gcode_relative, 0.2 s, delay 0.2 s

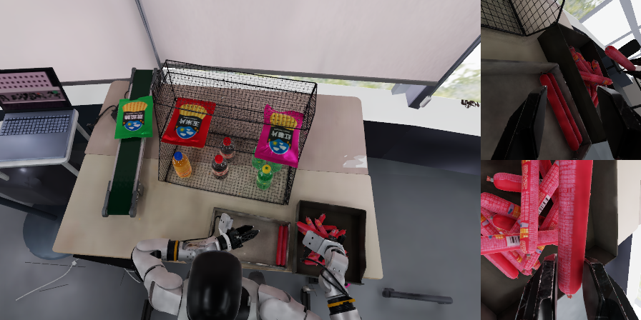R 193 -340 133, 51 -22 -83, 75 -36 55, 16. L 220 -86 106, 46 -86 -20, -47 -43 77, 39. Camera -10 -43 1113, 44 1 -90, 5 -100 1

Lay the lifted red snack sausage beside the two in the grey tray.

T1 G91 G1 X7.3 Y16.4 Z0.2 A-1.8 B-1.3 C8.0 S0.0
T2 G91 G1 X-0.5 Y-0.9 Z-1.8 A-0.1 B-0.2 C0.6 S37.8
